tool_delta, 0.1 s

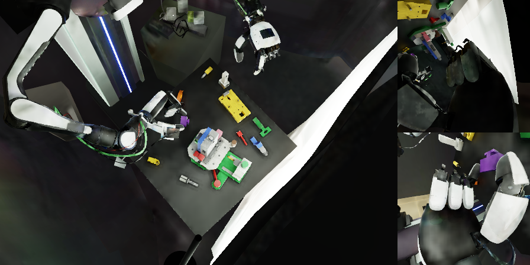R -55 1149 369, 48 87 -9, -17 -2 -99, 30, tips 37 102 70, 39 46 75, 22 74 5, 36 74 -9, 47 74 -25. L 174 1098 552, -58 46 -68, 67 -21 -71, 59, tips 43 -115 77, 41 -30 81, 28 -73 16, 41 -70 3, 56 -67 -11. Camera 1244, 0 96 27, 100 0 0

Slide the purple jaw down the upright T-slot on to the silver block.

R528520473483499528470 L500500500500500500503t500501500i500500500
